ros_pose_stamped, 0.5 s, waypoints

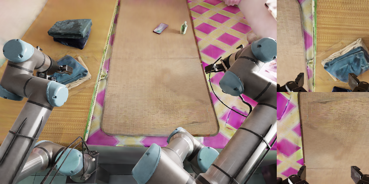R 374 -380 430, 46 4 -88, -4 100 2, 88. L 386 387 419, 44 2 -90, 1 100 3, 87. Camera -141 -6 1053, 54 1 -84, -1 -100 -1
right_pose: {position: {x: 0.3737, y: -0.3796, z: 0.4301}, orientation: {x: -0.016, y: 0.971, z: 0.015, w: 0.239}}
right_gripper: {position: 0.0876}
left_pose: {position: {x: 0.3858, y: 0.3870, z: 0.4191}, orientation: {x: 0.007, y: 0.974, z: 0.013, w: 0.226}}
left_gripper: {position: 0.0874}

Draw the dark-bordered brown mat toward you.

left_pose: {position: {x: 0.5334, y: 0.3102, z: 0.2574}, orientation: {x: 0.015, y: 0.995, z: 0.003, w: 0.102}}
